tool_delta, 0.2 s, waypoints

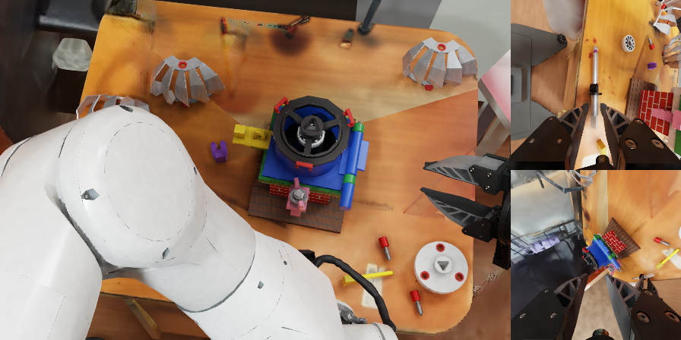R 197 731 295, -76 42 49, 3 79 -62, 30. L 43 895 206, -16 86 48, 2 -49 87, 20. Camera 924, 0 92 39, 100 0 0

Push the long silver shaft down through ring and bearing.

R500500500500500500501 L500500505500500500499
